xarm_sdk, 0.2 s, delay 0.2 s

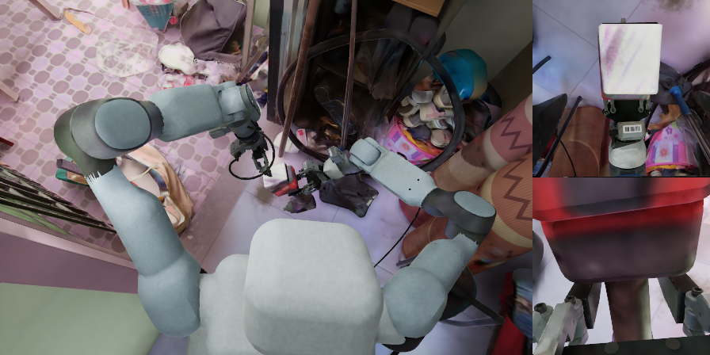R 395 -10 265, -27 77 -58, 96 17 -22, 48. L 417 68 438, -13 -36 -92, 96 18 -21, 101. Camera 3 53 1427, 35 2 -94, 7 -100 1
right.set_servo_cartesian([395.2, -9.7, 264.7, -159.2, -51.4, 83.5])
right.set_gripper_position(401)
left.set_servo_cartesian([416.8, 68.1, 438.1, -167.3, 19.0, 105.0])
left.set_gripper_position(844)

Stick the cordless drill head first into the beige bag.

right.set_servo_cartesian([396.6, 2.6, 280.1, -160.1, -53.7, 84.6])
right.set_gripper_position(31)
left.set_servo_cartesian([417.8, 66.7, 438.5, -167.3, 19.1, 105.1])
left.set_gripper_position(850)
